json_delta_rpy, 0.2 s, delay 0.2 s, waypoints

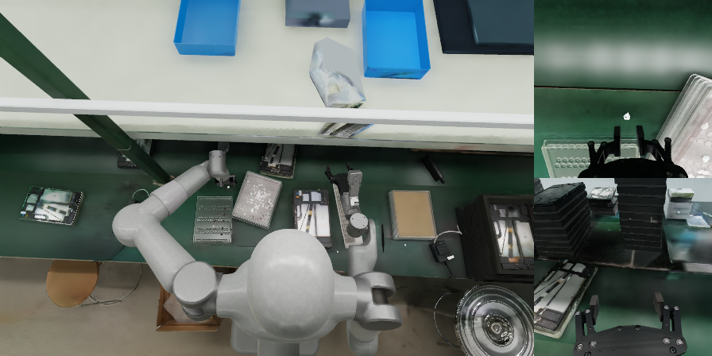R 459 -217 198, 95 15 -29, 16 -99 1, 71. L 419 245 48, 0 0 -100, 8 -100 0, 20. Camera 61 46 1282, 30 2 -95, 4 -100 -1

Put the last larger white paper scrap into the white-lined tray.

{"left": {"position": {"x": -0.1, "y": 2.0, "z": -14.0}, "rotation": {"roll": -0.2, "pitch": 0.5, "yaw": -0.3}}}
